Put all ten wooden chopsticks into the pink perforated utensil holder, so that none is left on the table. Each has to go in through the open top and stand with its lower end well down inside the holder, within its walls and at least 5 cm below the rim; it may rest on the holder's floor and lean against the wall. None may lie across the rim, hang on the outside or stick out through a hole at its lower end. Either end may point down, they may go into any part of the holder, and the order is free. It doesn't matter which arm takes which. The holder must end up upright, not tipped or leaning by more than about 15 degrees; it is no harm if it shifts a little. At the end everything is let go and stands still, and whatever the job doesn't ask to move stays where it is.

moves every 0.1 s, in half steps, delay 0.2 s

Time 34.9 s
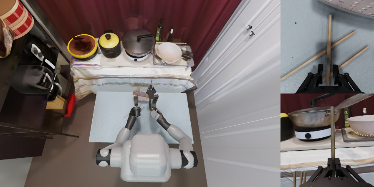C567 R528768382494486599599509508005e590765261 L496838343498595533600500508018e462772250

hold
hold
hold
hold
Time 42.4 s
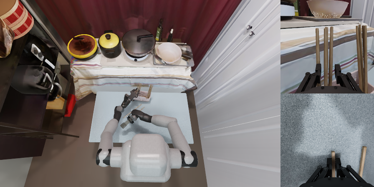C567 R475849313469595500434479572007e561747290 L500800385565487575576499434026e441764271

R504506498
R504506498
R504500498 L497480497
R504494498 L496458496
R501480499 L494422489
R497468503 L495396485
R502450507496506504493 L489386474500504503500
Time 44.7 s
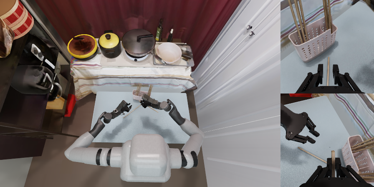C567 R505769344431561540544491589007e607751268 L483794341564552557566501425018e393741241

R534424567514548529493 L515582489482504522500
R534440564515548528493 L517578499482504522500
R534450564518550528493 L519578504480502522500
R532466560521548525493 L519570512480502522500
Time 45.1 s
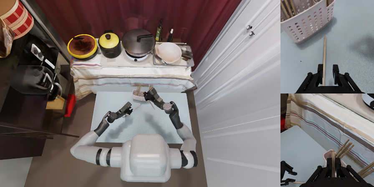C567 R512752359441542569575495566007e596763260 L485812337554570547564502423018e399748246

R532478557524548522493e438528464 L520568516480502522500
R533496555525548520493 L519560523481502523500
R529510551528546517493 L519556526481504523500
R524524544526542513493 L517546529484504520500
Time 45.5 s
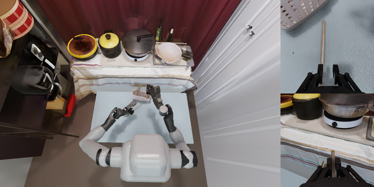C567 R520744372466518592594501534007e581770252 L487828339541585534563501423018e409754257

R521530539524538509493 L514540529482502519500
R514528529517528505493 L509528522486502515500
R508524521511520502493e495496523 L506516520493502510500
R505508513507510501494e509494522 L503508508497500506500
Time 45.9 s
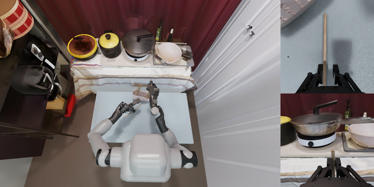C567 R527746381495496600600505505007e571772249 L490837343529593522562499422018e420756270

R497504506 L503502503
hold
hold
hold
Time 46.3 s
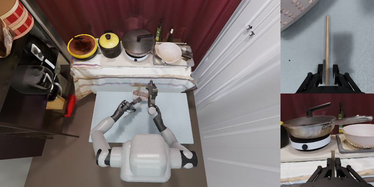C567 R527748383501492600600506499007e571772252 L490839345525595520562500422018e423756274

hold
R500520500
R499540499
R499562499 L501520499
R499572499e514498502 L501540499
R499576499e516498504 L498550496
R499572499 L498546496
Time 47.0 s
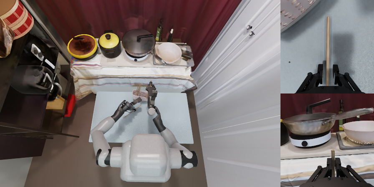C567 R527756383501491600600507499007e571772251 L491841346526594520562500421018e424756274

R499570499 L498530496500500500493
R498574496 L500518494500500500493
R496566496 L498510496500500500495
R497556497e505496513 L500508494
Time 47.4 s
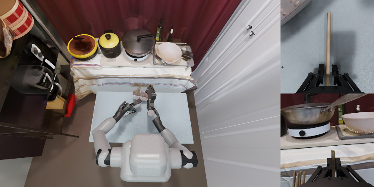C567 R527770383502491600600506499007e573772251 L491848346526594520562500421014e427758274

R499530499500502500520e511496515 L500508494497500500489
R500510500500502500520 L498508493497500500489e497494506
R497500500500500500515 L500506492
L497506494
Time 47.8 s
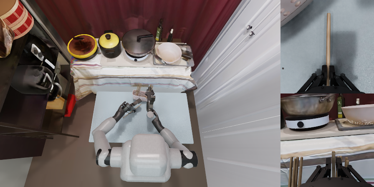C567 R527779383502491600600506498017e573771253 L491849346526594521562500422005e427758274

R501480499 L497490494
R501458496 L497476494
R503454462496492502500 L492438479512500490496
R506464432490486499500 L483410462523498481496
